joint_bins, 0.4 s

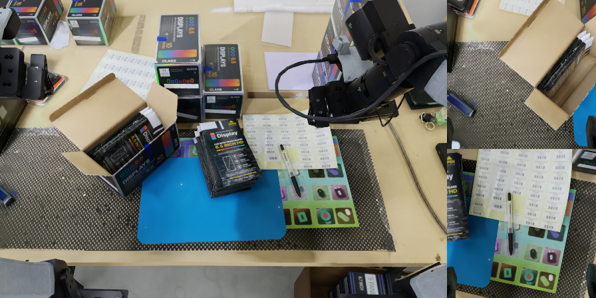R joints 24 83 85 -69 0 11, 300 -180 230, 36 16 -92, 24 -97 -8, 98. L joints 13 76 98 -83 5 11, 273 358 313, 48 2 -88, 2 -100 -1, 98. Camera -129 24 731, 57 0 -82, 2 -100 1

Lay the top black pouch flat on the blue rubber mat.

165 174 141 156 127 149 255 128 128 128 128 128 128 255
